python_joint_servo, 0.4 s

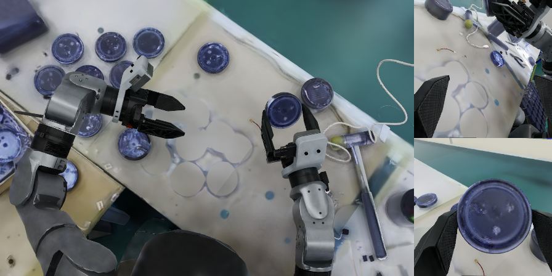R joints -12 -12 6 -23 20 31 12, 342 -57 137, 86 50 -13, 48 -87 -11, 64. L joints -37 50 -10 17 -42 53 -80, 282 111 132, 10 -96 -25, -69 -25 68, 77. Camera 91 1 973, 20 6 -98, 30 -95 0
right.servo_j([-0.209, -0.211, 0.108, -0.399, 0.351, 0.538, 0.206])
right.gripper.move(0.064)
left.servo_j([-0.648, 0.879, -0.171, 0.300, -0.729, 0.922, -1.398])
left.gripper.move(0.077)

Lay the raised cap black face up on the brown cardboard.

right.servo_j([-0.532, 0.031, 0.068, -0.256, 0.301, 1.156, -0.269])
right.gripper.move(0.040)
left.servo_j([-0.198, 1.167, -0.068, 0.018, -0.664, 0.518, -1.171])
left.gripper.move(0.078)
